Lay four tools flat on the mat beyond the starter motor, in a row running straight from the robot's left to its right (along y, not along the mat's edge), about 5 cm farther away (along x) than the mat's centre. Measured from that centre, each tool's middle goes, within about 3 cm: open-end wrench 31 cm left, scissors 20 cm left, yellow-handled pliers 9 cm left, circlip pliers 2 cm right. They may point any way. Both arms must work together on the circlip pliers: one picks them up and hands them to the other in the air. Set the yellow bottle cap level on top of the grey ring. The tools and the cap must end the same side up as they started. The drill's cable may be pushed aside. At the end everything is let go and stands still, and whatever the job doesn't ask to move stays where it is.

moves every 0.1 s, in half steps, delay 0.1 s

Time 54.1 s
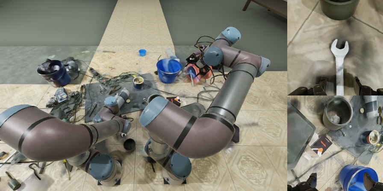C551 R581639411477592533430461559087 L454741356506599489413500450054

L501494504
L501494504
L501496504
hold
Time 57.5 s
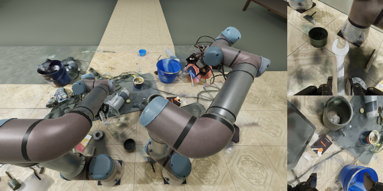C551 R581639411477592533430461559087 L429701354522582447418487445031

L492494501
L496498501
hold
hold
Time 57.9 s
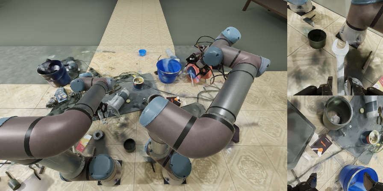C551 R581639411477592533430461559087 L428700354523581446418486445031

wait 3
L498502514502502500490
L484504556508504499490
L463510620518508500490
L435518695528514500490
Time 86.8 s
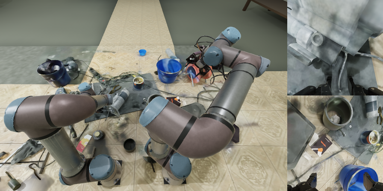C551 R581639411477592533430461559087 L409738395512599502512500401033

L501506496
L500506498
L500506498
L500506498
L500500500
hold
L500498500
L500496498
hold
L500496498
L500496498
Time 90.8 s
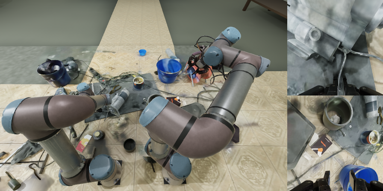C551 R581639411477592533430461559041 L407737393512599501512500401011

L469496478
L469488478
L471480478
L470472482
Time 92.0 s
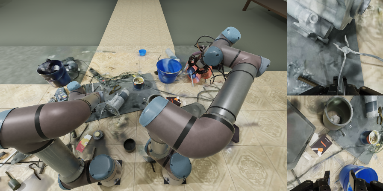C551 R581639411477592533430461559041 L397727388512599501516499401011

L482452502500490502490
L484456502500490502490
L485456506500490500490
L487456508500490500490
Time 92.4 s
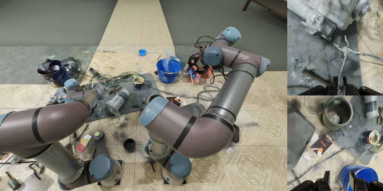C551 R581639411477592533430461559041 L395722388511599502520499402011

L488456511500492500490
L490456513500492500490
L492458513500492500490
L492460511500492502490
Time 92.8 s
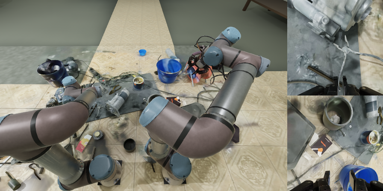C551 R581639411477592533430461559041 L394716389511599502524499403011

L493466509500492502490
L495468509500494502490
L497472510
L497474510500494500490
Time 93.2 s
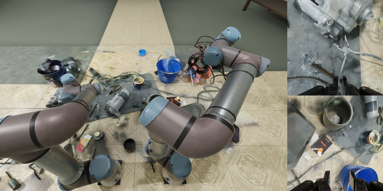C551 R581639411477592533430461559041 L393713390510599502527499404011

L499476510
L499478510
L499480510
L499482510500496500490
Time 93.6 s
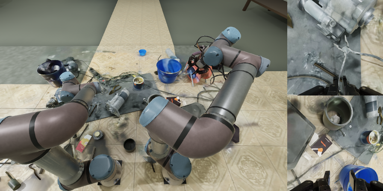C551 R581639411477592533430461559041 L393710391510599502529499404010

L499482508
L501484508
L501486506
L501486506502498500490
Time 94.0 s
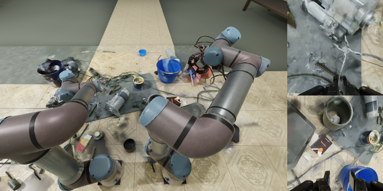C551 R581639411477592533430461559041 L393708392510599502530499405010

L499488506
L499488506
L499490504500498500490
L499490504
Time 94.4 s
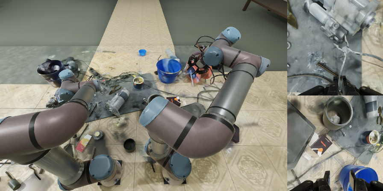C551 R581639411477592533430461559041 L393707393510599503530499405010

L499490504
L499490504
L499490504500498500490
L501492504
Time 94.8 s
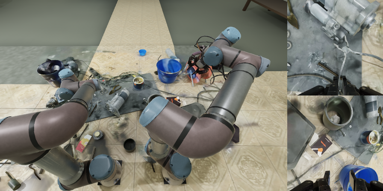C551 R581639411477592533430461559041 L393706393510599502531499405010

L501492504
L501492504
L499492504500498500490
L499492504
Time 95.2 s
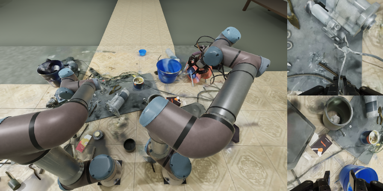C551 R581639411477592533430461559041 L393705394510599502532499405010

L500494502
L500496502
hold
hold
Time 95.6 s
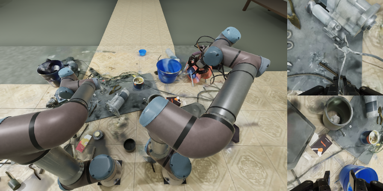C551 R581639411477592533430461559041 L393705394510599502532499405010

L502498502500498500490
L503494508500494502490
L508490517500490502490
L512484530500482502490
L519478541499476504490
L525474554497468504490
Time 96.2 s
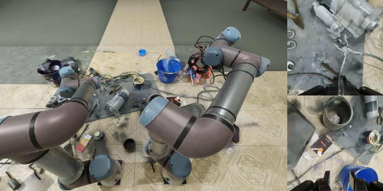C551 R581639411477592533430461559041 L394703396509600503536499407010

L534470565497460504490
L540464574497454504490
L547458583497448504490
L555454588497444504490
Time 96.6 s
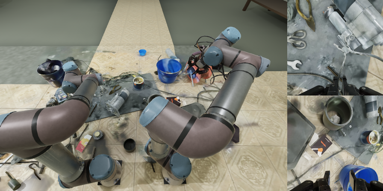C551 R581639411477592533430461559041 L397699403507600503551499414010

L562450593499440504490
L569446598499436504490
L575444599499432504490
L581442600501430504490
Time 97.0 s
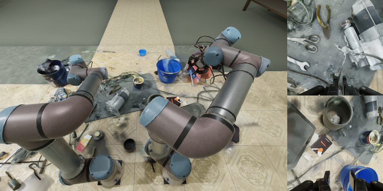C551 R581639411477592533430461559041 L404693414505600504570500429010

L587440599502428502490
L594440598504428503490
L596440594504428501490
L599440590504430501490
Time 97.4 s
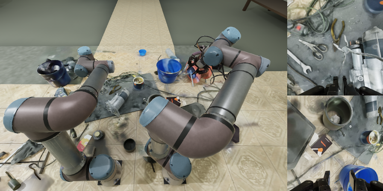C551 R581639411477592533430461559041 L414685426502600506588501453010

L600442584506432501490
L600444578506434499490
L597446572506436499490
L594450565506440499490
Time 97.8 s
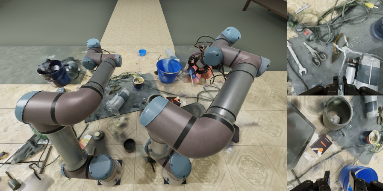C551 R581639411477592533430461559041 L426678437499600509598502480010

L589454557506444499490
L582458550504450499490
L573464542505456497490
L562470535505464497490
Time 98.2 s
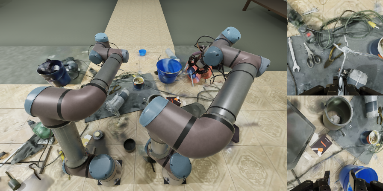C551 R581639411477592533430461559041 L437672444498599511600502504010

L551478527504472499490
L536486519502480498490
L522492513502486500490
L513498508500492500490
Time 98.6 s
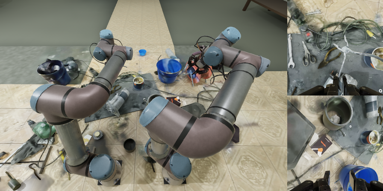C551 R581639411477592533430461559041 L444668448497599513598501517010

L505500505
L504502503
hold
L500504500
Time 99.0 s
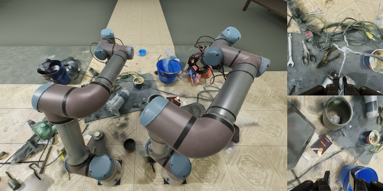C551 R581639411477592533430461559041 L445667448497599513598501520010

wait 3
R500500502
R495500509500502502500
R487500518497506504500
R478500531495510505500
R466500546495514509500
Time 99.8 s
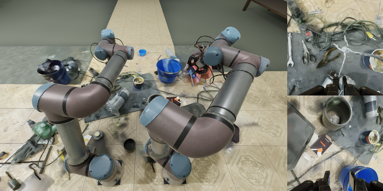C551 R580639412477592533430461560041 L445668448497599512598501520010

R454500558492520511500
R440502569490524515500
R427504579488528516500
R413506589485532518500
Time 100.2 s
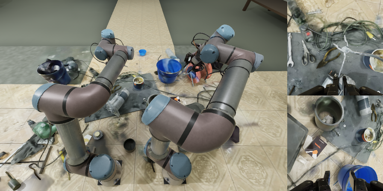C551 R575639418475591532437460566041 L445668448497599512598501520010

R400510595485534520500
R385512601483538522500
R373516606481540524500
R358518606479542523500
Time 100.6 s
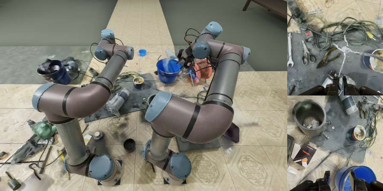C551 R562641431471591529453460579041 L445668448497599512598501520010

R346522606477542523500
R332526604475544523500
R321530599475544523500
R312532593473544523500
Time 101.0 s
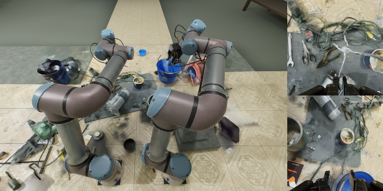C551 R546643442468591526469464588041 L445668448497599512598501520010

R305536586473544523500
R300538578473544523500
R295540569471542520500
R296542559471542518500
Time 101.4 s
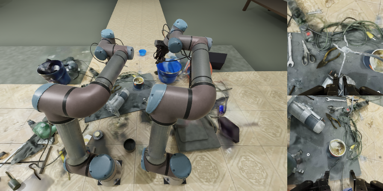C551 R523647453464591522489472596041 L445668448497599512598501520010

R298544549472540516500
R303544538474538515500
R312542529474534515500
R326540521476532513500
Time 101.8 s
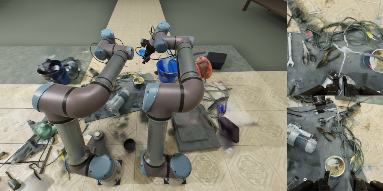C551 R499653459461590518508484598041 L445668448497599512598501520010

R341538515478528511500
R358534509481526509500
R378530506483522508500
R403524503487516506500
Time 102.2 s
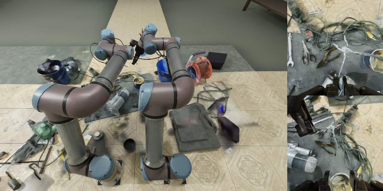C551 R479657461458590514520494598041 L445668448497599512598501520010

R429518500489512505500
R456512500494508503500
R474506500
R486502500
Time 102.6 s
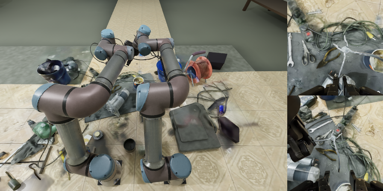C551 R469660461457590512526499596041 L445668448497599512598501520010

R492500501
R496500501
hold
hold
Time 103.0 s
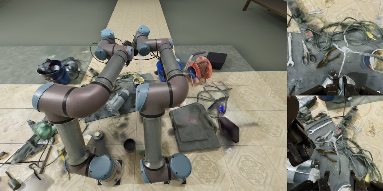C551 R468660461457589512527500596041 L445668448497599512598501520010

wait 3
R496508501
R494516503500498500500
R490522503
R490526503
R490526503
R490524503
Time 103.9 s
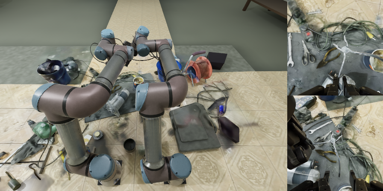C551 R467662462457589512527499596041 L445668448497599512598501520010

R492522501500498500500
R492522501
R492522501
R494520501
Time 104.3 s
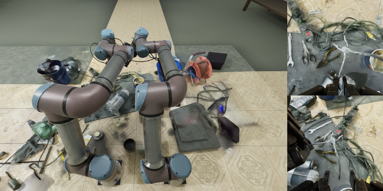C551 R466664462457589512526499597041 L445668448497599512598501520010

R494518501
R494516501
R494516499
R496514499
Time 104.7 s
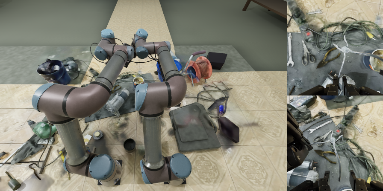C551 R465666463457589512526499597041 L445668448497599512598501520010

R496514499
R496512499
R496512499
R496512499
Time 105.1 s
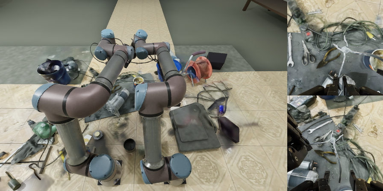C551 R465667463457589512526499597041 L445668448497599512598501520010

R498512500
R498512500
R498512500
R498510500
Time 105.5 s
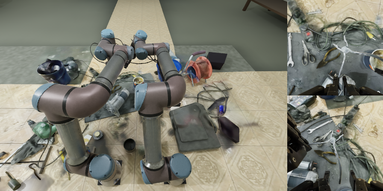C551 R464668463457589512526499597041 L445668448497599512598501520010

R498510500
R498510500
R498512500
R498510500498498498460
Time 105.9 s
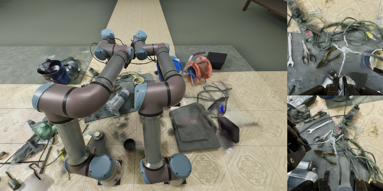C551 R464669463457589512526499597041 L445668448497599512598501520010

R498508498498498498460
R500506498498498500460
hold
R500502498500500500470
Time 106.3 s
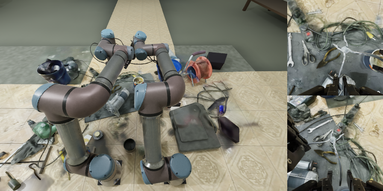C551 R463670463457590511525500597023 L445668448497599512598501520010

R502500500500500500485
R502500500500500500490
R502500500500500500490
R502500500500500500490
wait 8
L500500500500500500520
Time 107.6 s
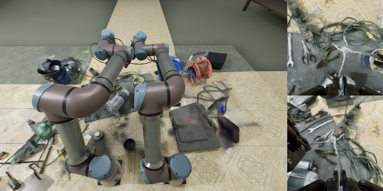C551 R463670463457589511525500597010 L445668448497599512598501520010

L500500500500500500520
L500500500500500500520
L500500500500500500520
L500500500500500500515
